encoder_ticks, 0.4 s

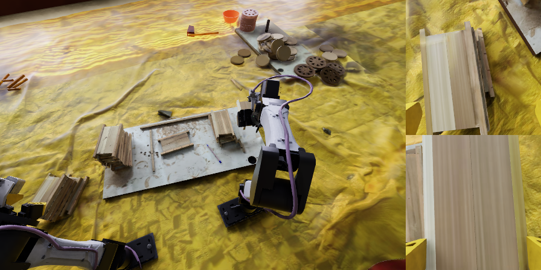R joints -33 71 52 -40 -8 -12, 269 -376 134, 50 -16 -85, -31 -95 0, 78. L joints 59 103 83 -77 36 98, 241 443 139, 46 -38 -80, -61 -79 3, 93. Camera -114 -28 740, 53 -18 -83, -36 -93 -3
1677,2855,2635,1592,1962,1908,78,2717,3220,2998,1172,2456,3166,93

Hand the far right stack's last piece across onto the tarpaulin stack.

1812,2796,2677,1423,1848,1704,36,2553,3090,2903,1073,2532,3254,94
